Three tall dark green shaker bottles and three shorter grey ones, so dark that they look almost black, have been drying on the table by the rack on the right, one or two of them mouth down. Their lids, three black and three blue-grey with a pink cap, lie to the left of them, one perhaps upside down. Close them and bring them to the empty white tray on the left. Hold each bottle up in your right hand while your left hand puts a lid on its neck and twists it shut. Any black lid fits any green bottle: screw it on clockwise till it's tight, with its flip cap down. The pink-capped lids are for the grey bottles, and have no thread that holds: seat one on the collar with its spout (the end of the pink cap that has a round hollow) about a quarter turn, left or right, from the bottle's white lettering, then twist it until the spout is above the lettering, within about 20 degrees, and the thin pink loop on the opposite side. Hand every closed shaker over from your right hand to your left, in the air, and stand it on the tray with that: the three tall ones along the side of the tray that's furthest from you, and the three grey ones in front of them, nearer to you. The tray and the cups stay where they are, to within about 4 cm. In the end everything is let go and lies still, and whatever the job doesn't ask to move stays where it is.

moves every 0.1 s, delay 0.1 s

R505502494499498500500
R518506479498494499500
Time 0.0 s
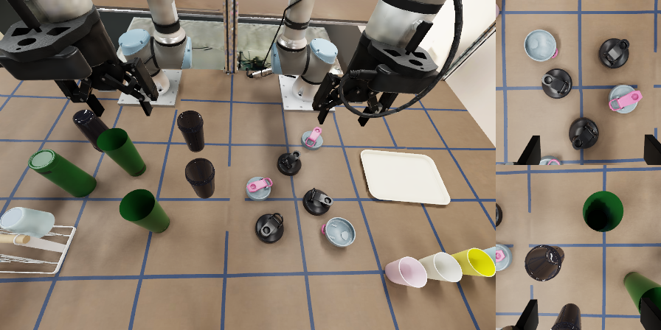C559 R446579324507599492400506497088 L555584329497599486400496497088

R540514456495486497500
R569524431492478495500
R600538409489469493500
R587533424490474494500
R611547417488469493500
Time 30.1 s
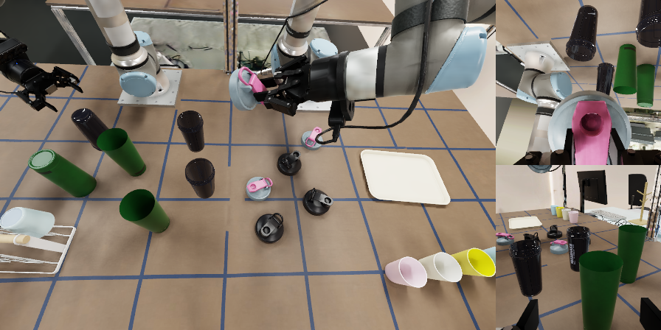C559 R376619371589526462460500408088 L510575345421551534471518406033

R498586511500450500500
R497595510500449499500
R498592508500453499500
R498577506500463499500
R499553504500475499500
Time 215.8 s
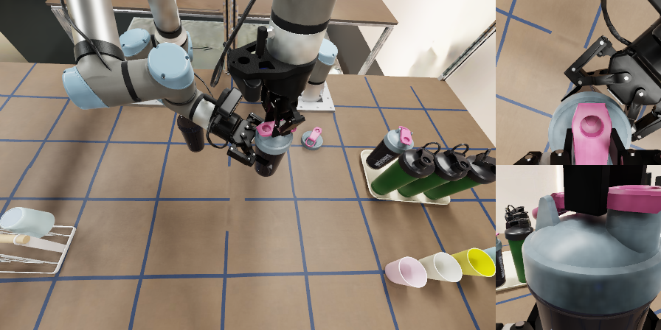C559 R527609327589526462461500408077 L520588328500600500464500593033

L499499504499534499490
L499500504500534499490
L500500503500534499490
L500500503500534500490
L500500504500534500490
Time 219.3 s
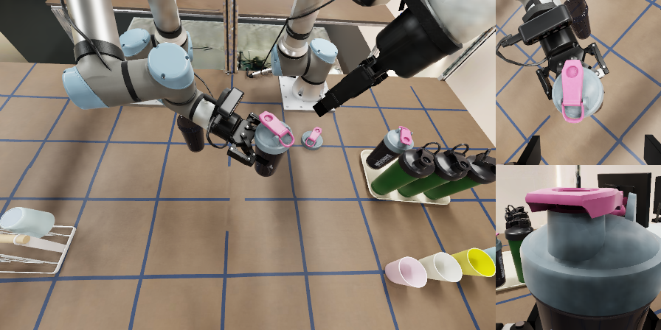C559 R527609327589526462461500408077 L540566324458590513568522570088

L506497497502499505500
L502500498
hold
hold
hold
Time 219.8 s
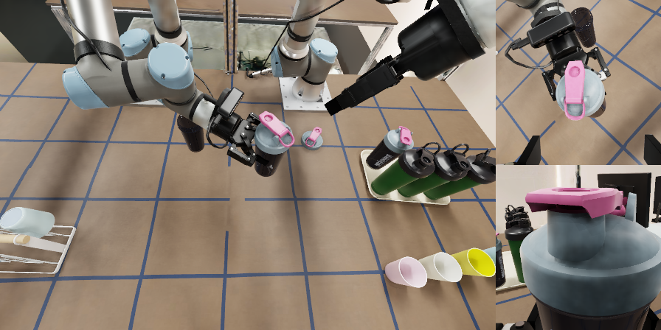C559 R527609327589526462461500408077 L542564323453587515566524571088

hold
L498515499504500503500
L494552497515497513500
L489597498530492526500
L485635500544485540500
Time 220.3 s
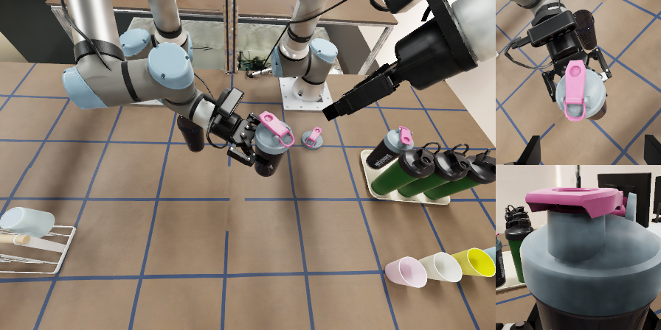C559 R527609327589526462461500408077 L542569323449584518565524572088

L487614501538486535500
L486620504542480539500
L488610505540476537500
L491593505535477532500
L494566504526482522500
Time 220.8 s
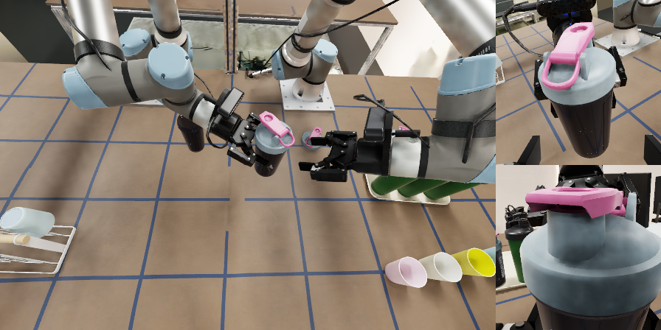C559 R527609327589526462461500408077 L538605323418546535544511589088

L497540503516488514500
L498521502509494507500
L499510502504497503500
L499505501
L499502501
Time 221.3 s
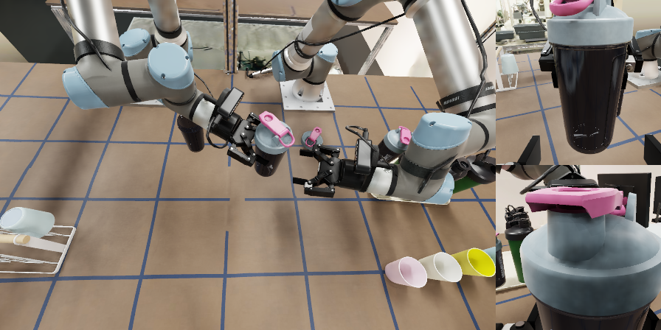C559 R527609327589526462461500408077 L536618324408527530531501595088

hold
hold
hold
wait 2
L481505506
L446515518499500499500
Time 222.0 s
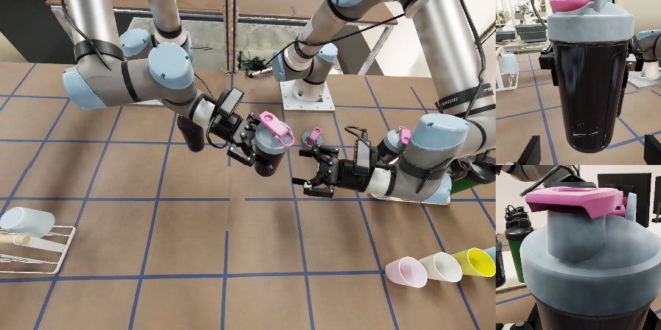C559 R527609327589526462461500408077 L536618324408526530531500595088

L428519526
L436516523
L455511518
L474506511
L487502506
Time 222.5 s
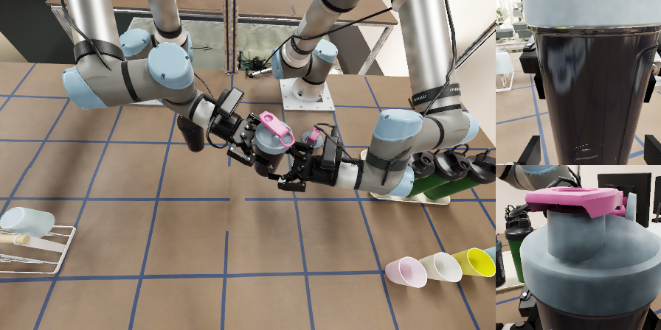C559 R527609327589526462461500408077 L521623329408527530531500595088

L494500503
L497499501
hold
hold
hold
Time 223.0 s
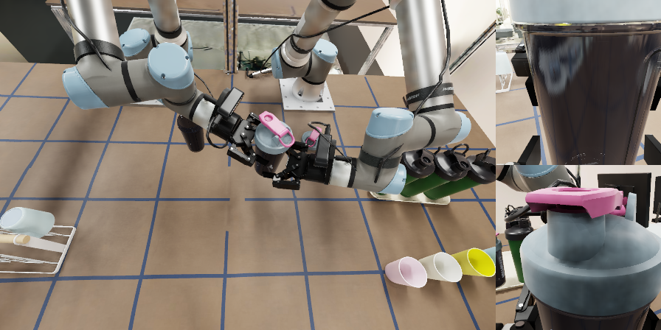C559 R527609327589526462461500408077 L518623330408527529531501595088

L501500500500500500460
L501500500500500500460
L501500500500500500460
hold
L501500500500501499460
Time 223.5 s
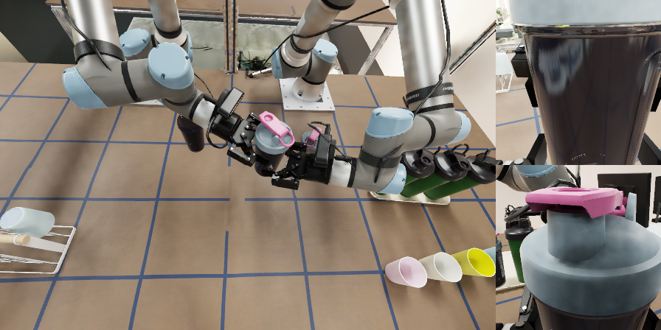C559 R527609327589526462461500408077 L518623330408527529531501595075

L501500500500501499460
L501500500500501499460
L500500500500500500460
hold
hold
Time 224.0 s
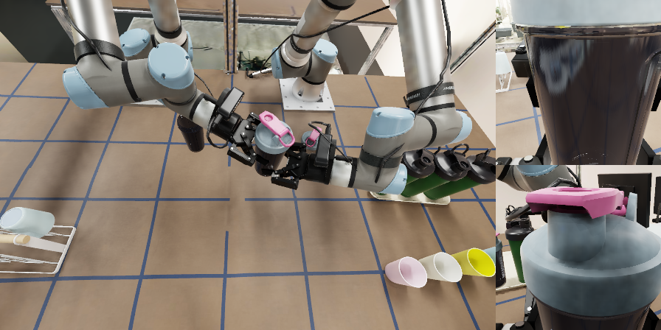C559 R527609327589526462461500408077 L518623330409528530531501595070

hold
R499500499501500500514
R499500499501500500511
R499500499501500500511
R499500499500500500511
R493494502500500500511 L506494497
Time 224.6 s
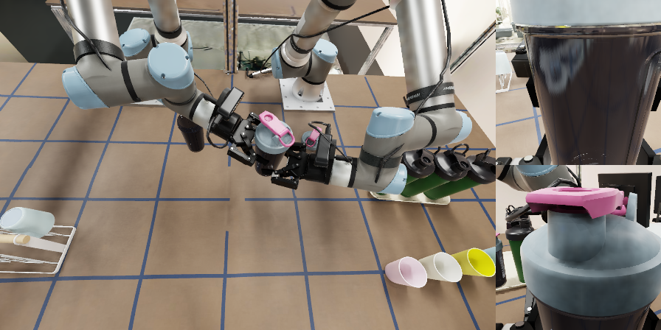C559 R527609327589526462461500408083 L518623330409528530531501595070

R488488506 L512488494
R481475509 L520475491
R475463513 L526463488
R474452513 L527452488
R475445513 L526445489
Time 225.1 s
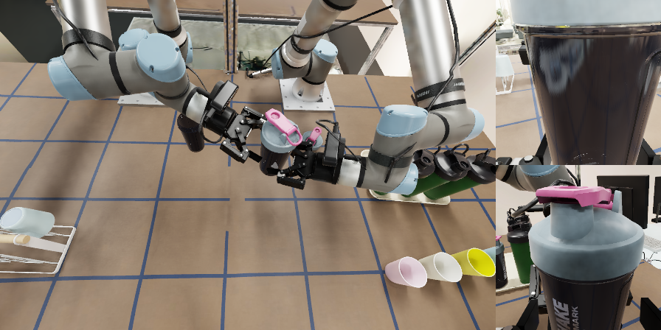C559 R522604328589526462461500408088 L522618328408527530531501595070

R482456510 L519455492
R488468506 L513468495
R493481504 L507481497
R497490502 L504490499
R499494502 L502495499
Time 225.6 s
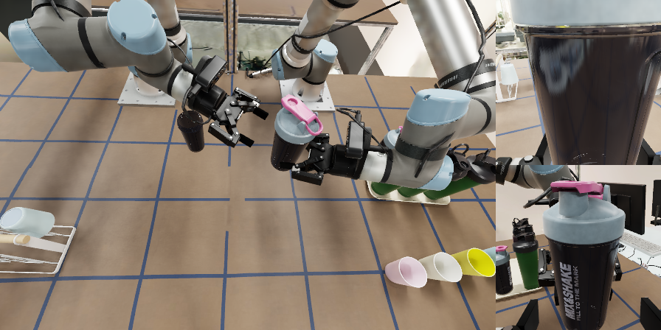C559 R517593331589526462461500408088 L527607326408527530531501595070

R500496501 L501498500
R500497501
hold
hold
hold
